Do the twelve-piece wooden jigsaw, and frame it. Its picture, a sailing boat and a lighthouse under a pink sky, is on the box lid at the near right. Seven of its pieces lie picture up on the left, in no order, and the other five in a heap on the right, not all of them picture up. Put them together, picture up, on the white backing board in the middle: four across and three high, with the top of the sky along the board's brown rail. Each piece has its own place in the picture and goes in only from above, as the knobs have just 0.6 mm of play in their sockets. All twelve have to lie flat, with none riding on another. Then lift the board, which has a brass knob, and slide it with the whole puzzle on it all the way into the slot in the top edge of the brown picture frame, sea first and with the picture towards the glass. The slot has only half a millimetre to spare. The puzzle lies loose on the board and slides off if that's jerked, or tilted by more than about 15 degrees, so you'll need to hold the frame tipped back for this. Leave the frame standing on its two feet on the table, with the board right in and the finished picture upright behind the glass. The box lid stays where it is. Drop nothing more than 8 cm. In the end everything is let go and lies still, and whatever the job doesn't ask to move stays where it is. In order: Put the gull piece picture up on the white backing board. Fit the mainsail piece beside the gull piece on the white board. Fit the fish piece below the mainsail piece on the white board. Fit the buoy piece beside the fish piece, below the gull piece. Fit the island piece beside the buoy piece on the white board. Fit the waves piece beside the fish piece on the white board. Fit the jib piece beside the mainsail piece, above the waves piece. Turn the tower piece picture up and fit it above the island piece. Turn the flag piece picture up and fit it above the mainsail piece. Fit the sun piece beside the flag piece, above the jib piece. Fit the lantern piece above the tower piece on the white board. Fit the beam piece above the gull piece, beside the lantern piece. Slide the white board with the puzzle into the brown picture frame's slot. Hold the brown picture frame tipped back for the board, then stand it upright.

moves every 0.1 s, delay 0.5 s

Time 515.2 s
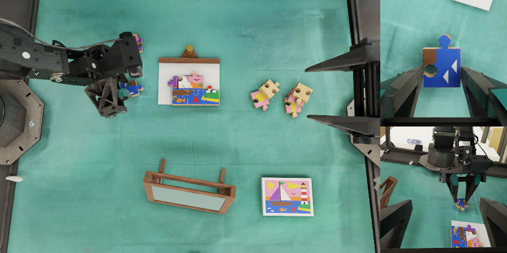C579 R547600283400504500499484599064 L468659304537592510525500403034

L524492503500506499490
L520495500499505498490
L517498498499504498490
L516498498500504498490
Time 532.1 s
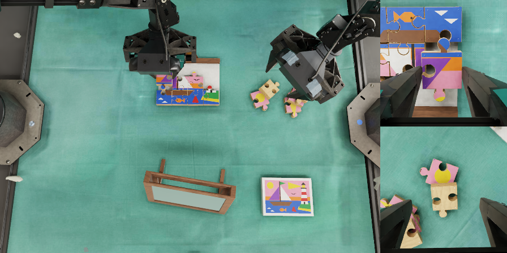C579 R549645302465592484437489577064 L487659311500592461400501500037

R500500502497499499500
R500498501
R499496500
R499495499
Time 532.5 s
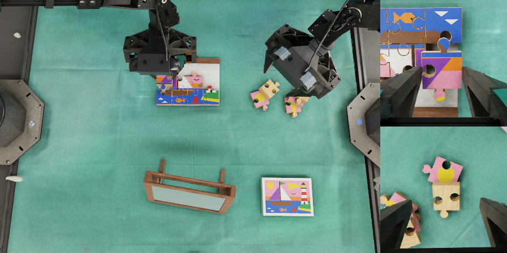C579 R549648303470593477434497575064 L487659311500592461400501500037

R499495500
R499496500
R499496501
R499497501
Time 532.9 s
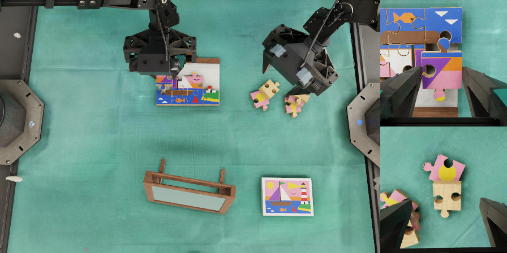C579 R549649304472593474432500574064 L487659310500592461400500500037

hold
hold
hold
hold
hold
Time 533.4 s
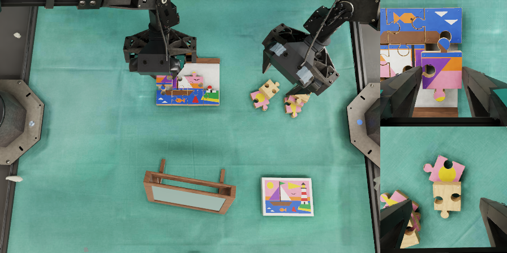C579 R549648304471592474433500574064 L487659310500592461400500500037

R500508499497500507488 L500501499500501501490
R499516500495500514488 L499502499
R502524499493501516490 L500501499
R504526498492502514500 L501501499
R505521496493503509500
R504519495494503505500 L501502499
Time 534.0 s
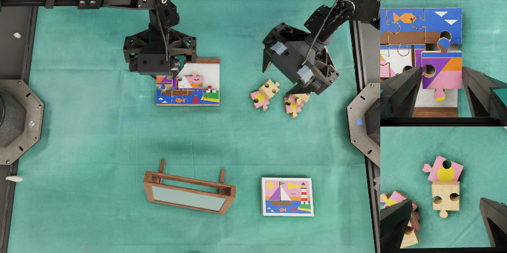C579 R548648304468591473432498573060 L487659310500592461400500500037

R504519494495502503500 L500502499
R505518493496501502500 L500502499
R505515494496501501500 L500502499
R505514494497500500500 L500502500
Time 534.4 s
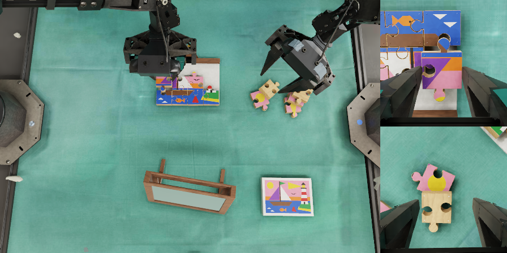C579 R548653305451581469433488573050 L487659310499592461400500501037

R505514494497501498500 L500502499
R505515493497501497500 L500502499
R505514492497500497500 L500502499
R506511492497499498500 L499502499
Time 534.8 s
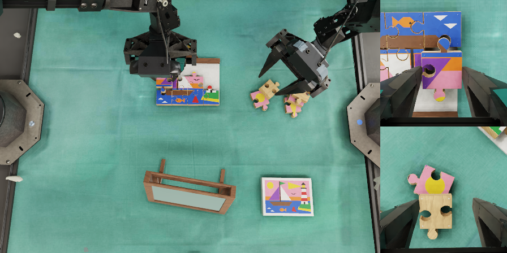C579 R547657305445577467435485574050 L487660309499592461400500501037

R506508492498499498500 L500502500
R507508492498499497500
R506508491497499497500
R506507492498499498500
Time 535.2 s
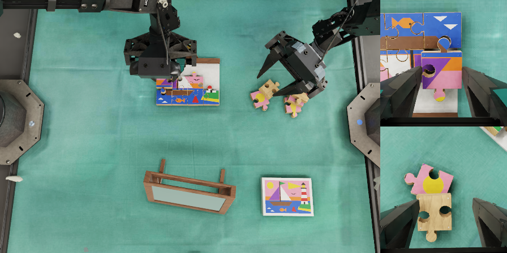C579 R547659305444577468436485575050 L487660309499592461400500501037

R505506493
R504504495
R503504495
R503504495
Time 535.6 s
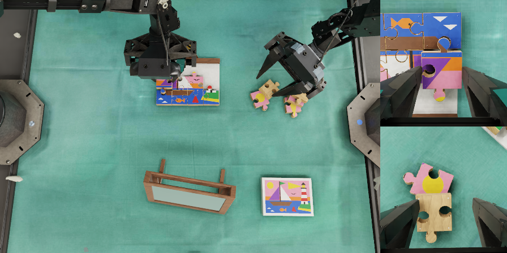C579 R547660305445577467436486575050 L487661309499592461400500501037

R503504496
R503504496
R503503497
R502502497
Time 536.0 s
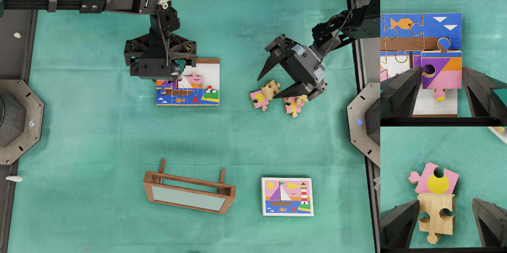C579 R547661304445576467436487576050 L487661309499592461400500501037

R501502498
R501502498
hold
hold
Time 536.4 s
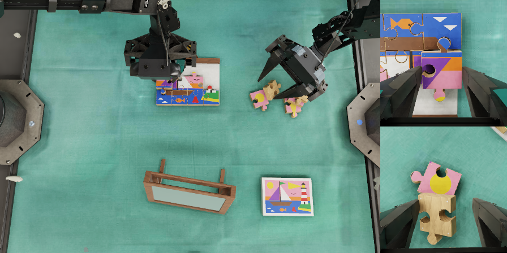C579 R548661304445577466436487576050 L487661309499592461400500501037

hold
hold
L499501500
L499503500
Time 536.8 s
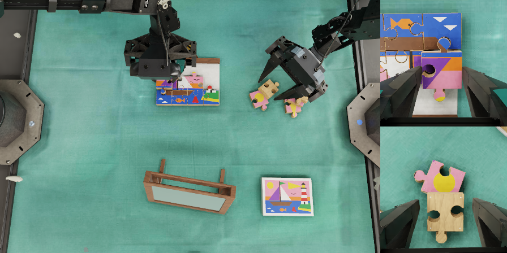C579 R548662303446577466435488575050 L487661309499592461400500501037

L499504500
L499505500
L499504500
L499502500
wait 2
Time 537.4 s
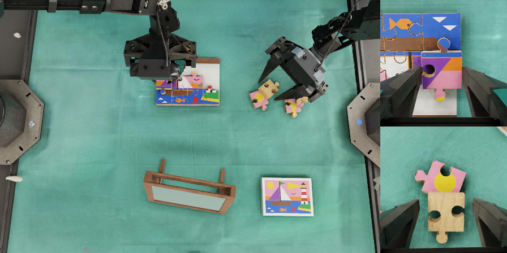C579 R548662303446577466435488575050 L487661309499592461400500501037

hold
hold
hold
R500500499499501499500 L500500500500501500514
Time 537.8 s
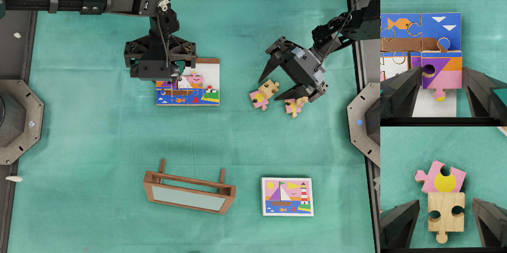C579 R548662303446577466435488575050 L487662309499592461400500501037

R500501499499501498500 L500500499500501500506
R499501499499502497500
R498501500500502497500
R497500501
R497499502
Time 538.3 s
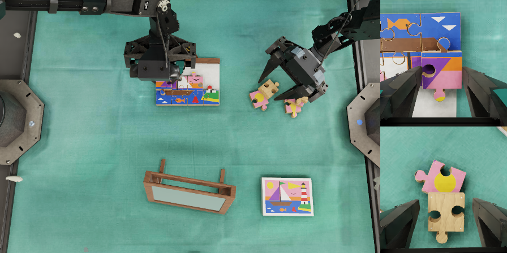C579 R548662303446577466435488575050 L486662309499592461400500501040

R497499503
R497498503
R497499503
R497498503
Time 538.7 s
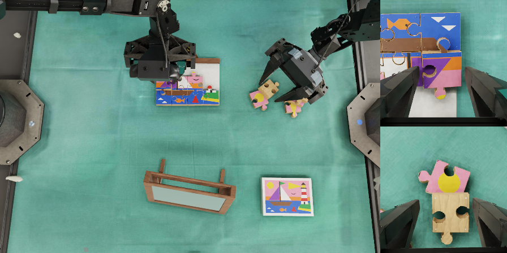C579 R549663302448579466436491576050 L486662309499592461400500501042

R498498502
R499499501
hold
hold
L502494501501500498500
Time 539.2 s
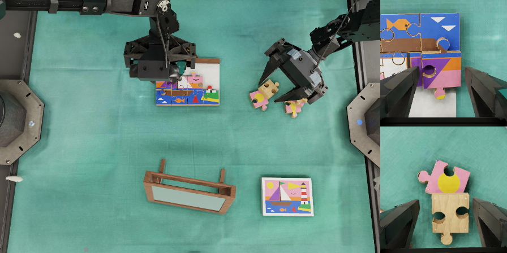C579 R548662303448579466436491576050 L486662309499592461400500501042

L503490501501500497500
L503490502501500497500
L502491502
L499494496
L496495491
L494496489
L495495489
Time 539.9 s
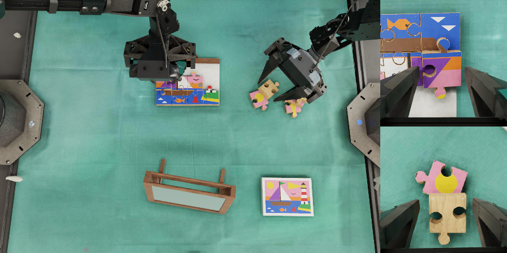C579 R548662303448579467436491576050 L487661309500592461400500502042

L497496492
L499496496
L500496498
L500496499
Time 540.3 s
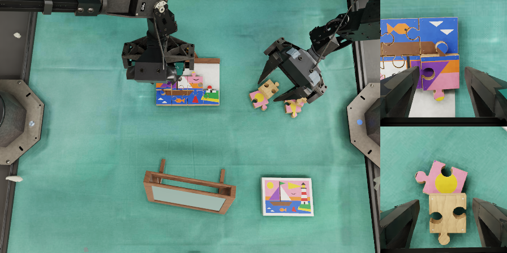C579 R548662303448579467436491576050 L485661307500592462400501502042

L500495500
L499498499500498500500
L498503499499498501500
L498506499499499502500
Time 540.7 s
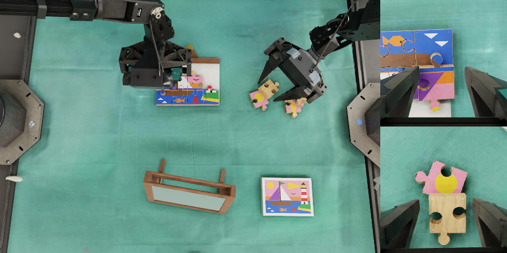C579 R548662303448579467436491576050 L485661305500592462400502503042

L498508499
L498507500
L498506499
L498505499
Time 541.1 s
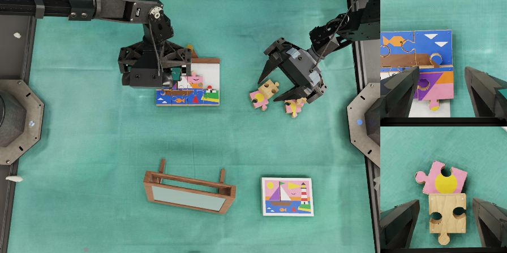C579 R548662303448579467436491576050 L484661305501592462400502502042

L498505500
L498505500
L499505500
L499504500
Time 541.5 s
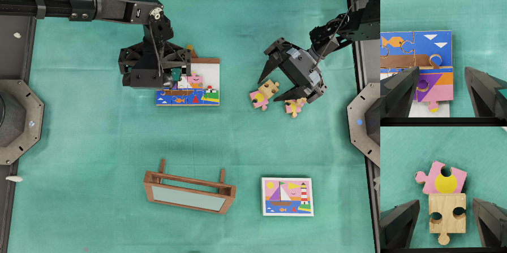C579 R548662303448579467436491576050 L484661305501592462400501502042

L499502500
hold
hold
R500501500500500500474 L502496501
R500500500500500500474 L503490502501500498500
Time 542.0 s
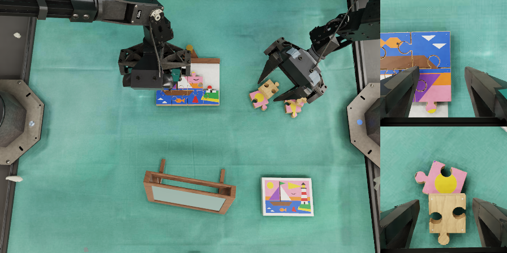C579 R548662303448579467436490576050 L484662304500592461400500502042

R499498501501500501486 L504486501502500497500
R499497501501500501491 L504482501503499496500
R500491502501500501491 L505481500508496493500
R502486502500500501490 L504483499512494491500
